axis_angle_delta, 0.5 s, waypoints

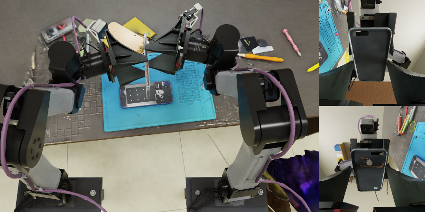R 339 -8 177, 20 98 0, -1 0 -100, 87. L 310 13 175, 32 -95 -1, 3 0 100, 81. Camera -1 0 852, 29 -4 -96, 0 -100 5

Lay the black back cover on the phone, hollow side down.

right position: 1.0 -5.3 1.2; rotation: -0.36 -0.29 -0.89 7.0
left position: 0.6 -0.2 3.0; rotation: 0.45 -0.88 0.12 8.9; gripper: 6.8
